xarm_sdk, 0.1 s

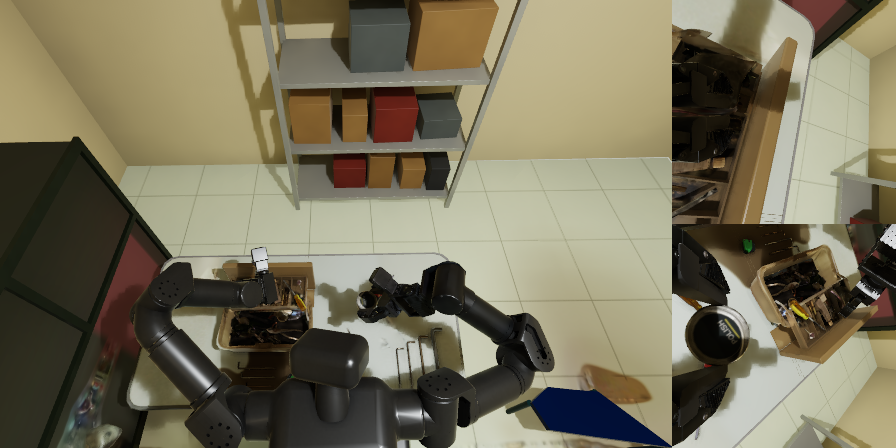R 357 -95 274, 32 56 -77, 87 -50 0, 68. L 478 294 172, 46 35 -82, 33 -92 -21, 9. Camera -112 -24 1392, 57 2 -82, 0 -100 -2
right.set_servo_cartesian([356.7, -94.8, 274.3, -179.8, -39.9, 60.0])
right.set_gripper_position(700)
left.set_servo_cartesian([478.4, 293.8, 172.1, -165.8, -32.8, 11.8])
left.set_gripper_position(91)

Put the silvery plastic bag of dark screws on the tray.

right.set_servo_cartesian([356.8, -94.7, 274.4, -179.8, -39.9, 60.1])
right.set_gripper_position(586)
left.set_servo_cartesian([478.7, 294.6, 169.1, -165.9, -32.8, 11.8])
left.set_gripper_position(369)
